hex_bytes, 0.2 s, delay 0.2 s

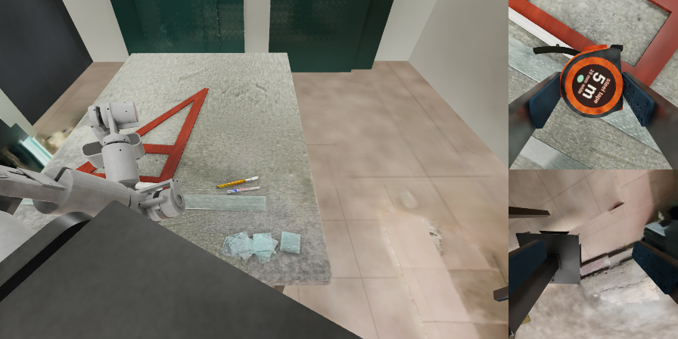R 562 557 114, -1 100 4, 89 3 -46, 94. L -474 671 595, -22 94 27, 88 7 46, 58. Base. Head 29 48. Camera 814, 0 75 66, 100 0 0

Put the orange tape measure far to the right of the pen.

800800800800800800000728DDB8996CA80AB33D15800800800800800
